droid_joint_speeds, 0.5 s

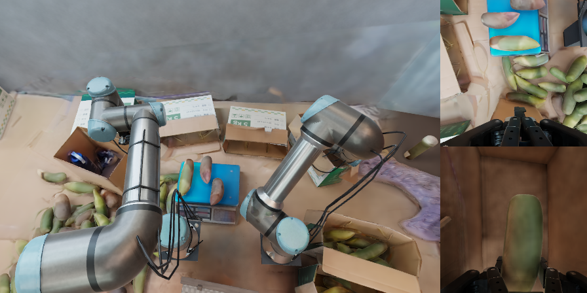R joints 49 -47 107 -149 -90 -61, 533 -492 79, 0 1 -100, -35 94 0, 50. L joints 102 -105 115 -99 -90 -72, 340 417 452, 0 0 -100, -99 11 0, 1. Camera -160 30 1272, 51 3 -86, 4 -100 -1

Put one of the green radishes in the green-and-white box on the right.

[0.00, 0.10, -0.01, -0.08, 0.00, 0.00, 0.89, 0.00, 0.00, 0.00, 0.00, 0.00, 0.00, 1.00]
